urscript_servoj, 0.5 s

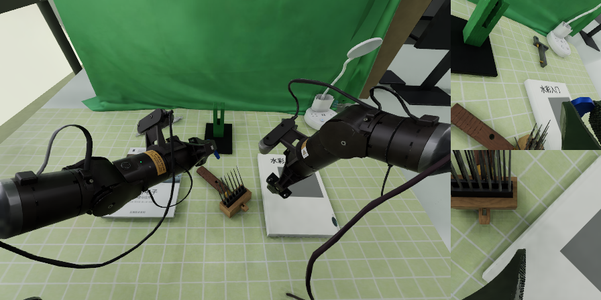R joints 35 88 -62 -7 48 -9, 298 -117 126, 32 12 -94, 70 -69 15, 98. L joints -35 75 -35 15 -14 -52, 312 71 195, 72 -59 -38, -27 -73 62, 17. Camera 13 38 515, 67 -2 -74, 1 -100 4
servoj([0.6059, 1.5415, -1.0741, -0.1193, 0.8418, -0.1540]) # right
rq_move(3) # right
servoj([-0.6138, 1.3132, -0.6165, 0.2592, -0.2387, -0.9071]) # left
rq_move(210) # left

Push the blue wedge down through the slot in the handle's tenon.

rq_move(2) # right
servoj([-0.7762, 1.4492, -0.4864, 0.0772, -0.5279, -0.4024]) # left
rq_move(255) # left
